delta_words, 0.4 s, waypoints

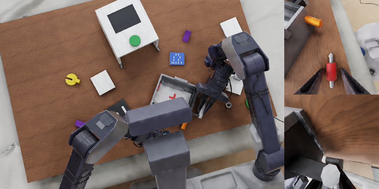R 218 1276 137, -40 48 -78, 91 25 -32, 15. L 51 1297 39, 25 97 -2, 5 -3 -100, 37. Camera 1342, 0 99 15, 100 0 0

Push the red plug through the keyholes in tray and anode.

R right 1 up 1 near 2 tipaway 0 close 15 L away 3 tipaway 0 close 37
